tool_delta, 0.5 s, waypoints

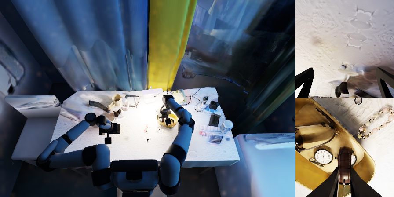R 130 1197 616, 1 100 -2, -95 1 -30, 15. L -243 1096 442, -2 100 0, -100 -2 -6, 89. Camera 1267, 1 83 55, 100 -1 0

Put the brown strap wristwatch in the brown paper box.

R495501499500499500485 L498501499
